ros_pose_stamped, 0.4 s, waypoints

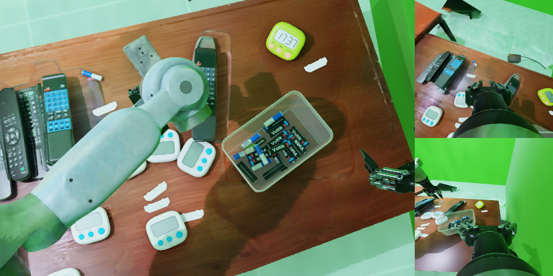R 423 -325 168, 79 23 -56, 28 -96 -1, 103. L 586 98 107, 36 20 -91, 49 -87 0, 28. Camera 175 22 1219, 26 -3 -97, -10 -99 0
right_pose: {position: {x: 0.4229, y: -0.3247, z: 0.1679}, orientation: {x: -0.875, y: -0.121, z: -0.463, w: 0.070}}
right_gripper: {position: 0.1034}
left_pose: {position: {x: 0.5860, y: 0.0984, z: 0.1068}, orientation: {x: -0.945, y: -0.246, z: -0.207, w: 0.053}}
left_gripper: {position: 0.0278}

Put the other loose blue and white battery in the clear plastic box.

left_pose: {position: {x: 0.6346, y: 0.1740, z: 0.0898}, orientation: {x: -0.922, y: -0.331, z: -0.190, w: 0.069}}
left_gripper: {position: 0.0279}
